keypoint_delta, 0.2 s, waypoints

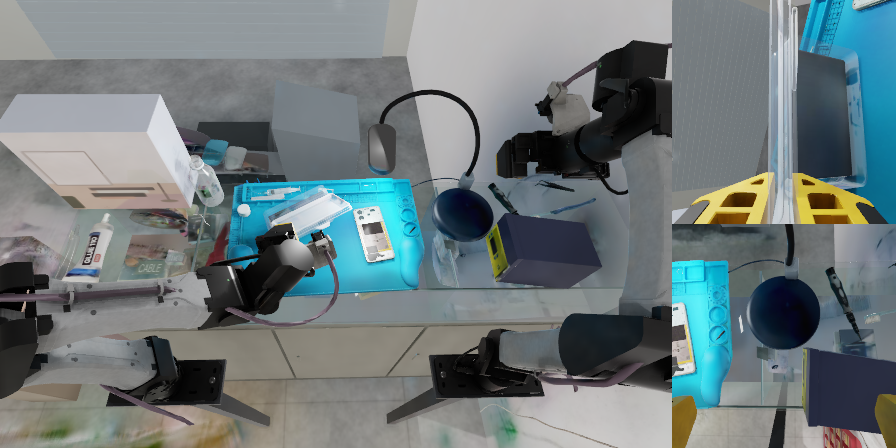R 344 461 402, -3 88 47, 100 2 3, 93. L -79 618 359, 15 43 89, 27 85 -45, 8. Camera 762, 1 85 52, 100 -2 0

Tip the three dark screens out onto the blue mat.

R500500500495499500504500500 L507510490505492503511504496
